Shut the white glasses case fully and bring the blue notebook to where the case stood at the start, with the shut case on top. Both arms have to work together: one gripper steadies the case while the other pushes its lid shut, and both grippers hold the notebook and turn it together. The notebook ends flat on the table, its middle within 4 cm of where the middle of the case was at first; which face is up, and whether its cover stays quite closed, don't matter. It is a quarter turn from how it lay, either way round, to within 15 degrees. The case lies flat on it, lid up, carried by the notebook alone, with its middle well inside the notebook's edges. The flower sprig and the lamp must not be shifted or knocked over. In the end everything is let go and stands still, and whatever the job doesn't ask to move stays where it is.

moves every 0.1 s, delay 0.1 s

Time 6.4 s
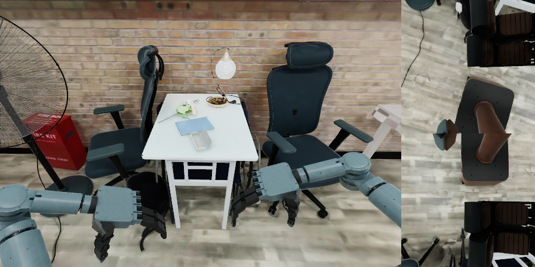C535 R556641333530594484583466456144e623606284 L448641313462589476568544559146e428623267 E500536

hold
B505500501
B510500501
B515500500
B518500500
B519500501
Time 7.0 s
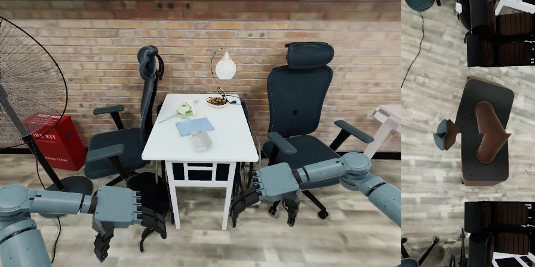C535 R554637337530594484583466456144e621602288 L446637317462589476567544559146e426620270 E500536

B520499501
B520499501
B520499501
B519499501
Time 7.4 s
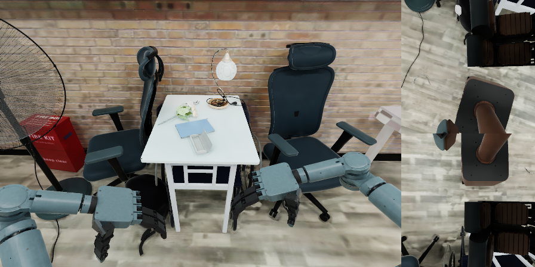C535 R554638337530594484583466457144e622603288 L446638316462589476567544559146e427620269 E500536

B519499501
B519499500
B519499500
B519499501
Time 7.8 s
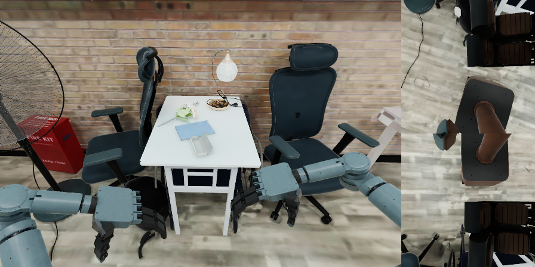C535 R555638338530594484584466457144e622603290 L447638317462589476567544560146e428620270 E500536

B519499501
B519499501
B519499501
B519499500
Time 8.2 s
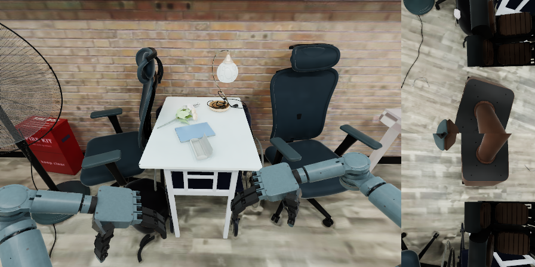C535 R557641342530594485584466458144e624606294 L449641320463589475566544560146e430624273 E500536

B519499500
B519499501
B520499501
B520499501
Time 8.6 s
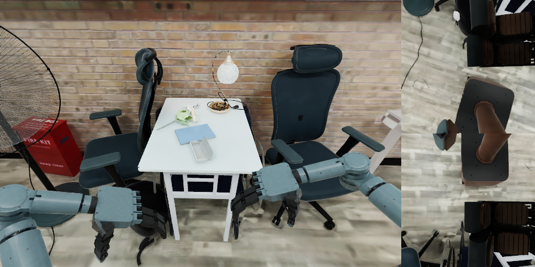C535 R553637338530594484583466456144e620602288 L445637318462589476568544558146e425620272 E500536

B520499501
B519498501
B519498500
B519498501
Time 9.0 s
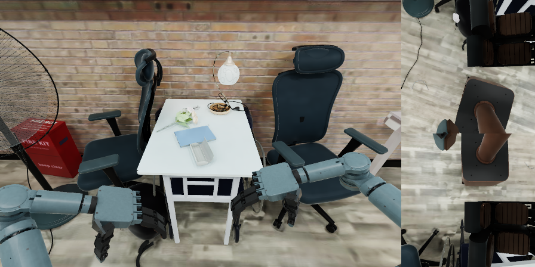C535 R552637339530594484583466457144e619602290 L444638319462589476567544559147e425620272 E500536

B519499501
B519499500
B519499500
B519499501
